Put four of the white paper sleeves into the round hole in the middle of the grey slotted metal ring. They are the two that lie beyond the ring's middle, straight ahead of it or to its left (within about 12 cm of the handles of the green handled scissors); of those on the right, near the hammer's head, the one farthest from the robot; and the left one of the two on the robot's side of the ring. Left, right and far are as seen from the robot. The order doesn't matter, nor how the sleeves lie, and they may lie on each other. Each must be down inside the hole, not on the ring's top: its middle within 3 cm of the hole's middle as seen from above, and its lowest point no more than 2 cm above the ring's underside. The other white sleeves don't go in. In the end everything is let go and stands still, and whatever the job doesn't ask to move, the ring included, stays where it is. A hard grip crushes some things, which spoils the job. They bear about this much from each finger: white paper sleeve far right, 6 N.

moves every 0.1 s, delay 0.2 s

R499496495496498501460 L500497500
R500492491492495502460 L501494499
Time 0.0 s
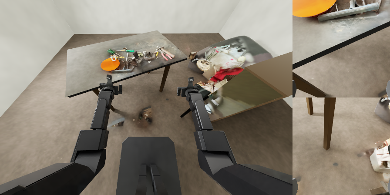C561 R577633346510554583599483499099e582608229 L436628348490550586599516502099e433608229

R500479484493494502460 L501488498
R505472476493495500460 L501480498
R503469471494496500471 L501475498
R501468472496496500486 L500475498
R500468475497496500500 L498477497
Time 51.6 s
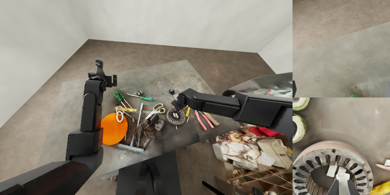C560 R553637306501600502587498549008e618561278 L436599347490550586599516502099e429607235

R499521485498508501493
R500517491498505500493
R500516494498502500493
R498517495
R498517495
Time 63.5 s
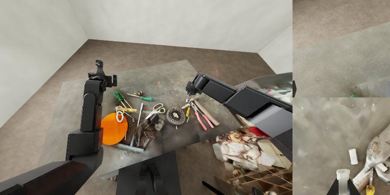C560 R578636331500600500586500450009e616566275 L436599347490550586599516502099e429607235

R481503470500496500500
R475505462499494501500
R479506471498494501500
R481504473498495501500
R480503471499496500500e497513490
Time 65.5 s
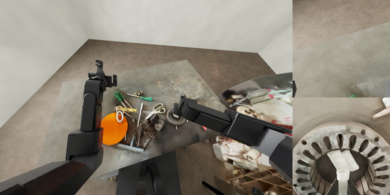C560 R555643298500600502597500475009e613580264 L436599347490550586599516502099e429607235

R497512494497502500500
R497511495e494511490
R497512495e494512488
R497515493
R498512493
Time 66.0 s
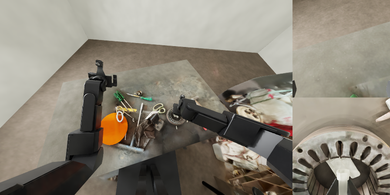C560 R555646299501600502597500474009e611582262 L436599347490550586599516502099e429607235

R498508495
R497506495498501501509
R497506495498501501509
R497506495498501501506
R498505496
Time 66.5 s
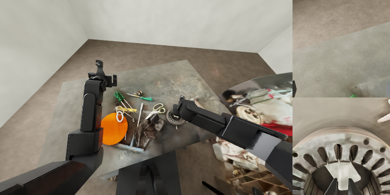C560 R555647298501600501596499474014e611583261 L436599347490550586599516502099e429607235

R499503498
hold
hold
hold
hold
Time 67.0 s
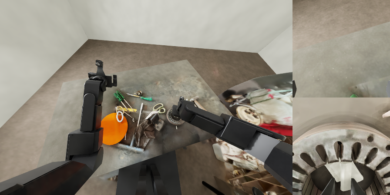C560 R554649297500600500596500473017e611584260 L436599347490550586599516502099e429607235

hold
R501495502
R503490503
R503478505501494500500
R503467509502488500500
R505455509504483500540
R504450504504480500540
R501450495503478500540
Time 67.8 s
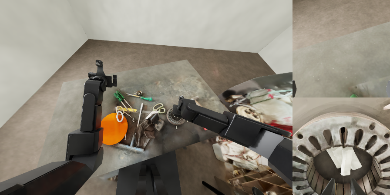C560 R554641296500600496599500484030e614578264 L436599347490550586599516502099e429607235

R500451492504478500540
R500461493504486500539e513463520
R500471495503493500523e508468519
R500481500502496500508
R501489501
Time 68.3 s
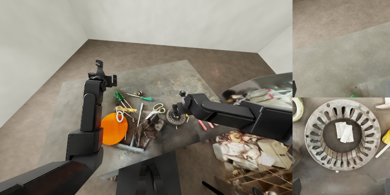C560 R554625292500600497600500510095e620565271 L436599347490550586599516502099e429607235

R503494500
R504494501
R503494501
R503494501
R502495502
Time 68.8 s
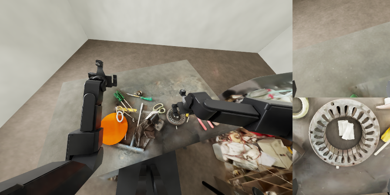C560 R554623292500600498599500512099e620562274 L436599347490550586599516502099e429607235

R501497502
R501498501
hold
hold
hold
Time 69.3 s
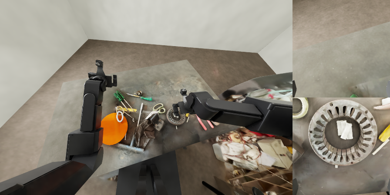C560 R555621292500600499599500512099e621561274 L436599347490550586599516502099e429607235

hold
hold
hold
hold
hold
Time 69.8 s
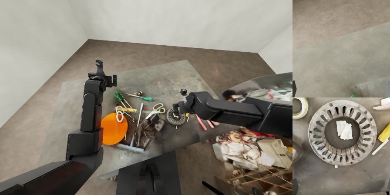C560 R555621293500600499599500512099e621561274 L436599347490550586599516502099e429607235

hold
hold
hold
hold
hold
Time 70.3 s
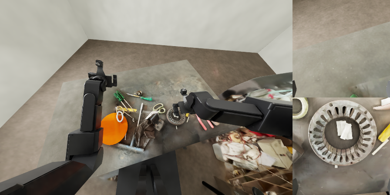C560 R555621293500600499599500512099e621561274 L436599347490550586599516502099e429607235

done
